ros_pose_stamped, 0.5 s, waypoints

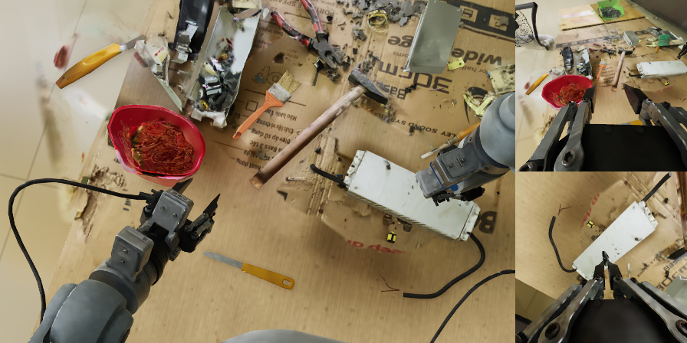R 434 -193 112, -4 8 -100, 79 61 1, 7. L 314 187 222, 77 -23 -59, -29 -96 0, 49. Camera 104 49 1192, 26 6 -96, 23 -97 0
right_pose: {position: {x: 0.4344, y: -0.1930, z: 0.1125}, orientation: {x: -0.440, y: -0.897, z: -0.025, w: 0.037}}
right_gripper: {position: 0.0074}
left_pose: {position: {x: 0.3145, y: 0.1874, z: 0.2224}, orientation: {x: 0.883, y: -0.130, z: 0.447, w: 0.063}}
left_gripper: {position: 0.0491}

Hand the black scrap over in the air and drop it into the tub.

right_pose: {position: {x: 0.4374, y: -0.0557, z: 0.1595}, orientation: {x: -0.533, y: -0.800, z: -0.167, w: 0.221}}
right_gripper: {position: 0.0000}
left_pose: {position: {x: 0.3812, y: 0.1326, z: 0.2228}, orientation: {x: 0.817, y: -0.380, z: 0.396, w: 0.177}}
left_gripper: {position: 0.0299}
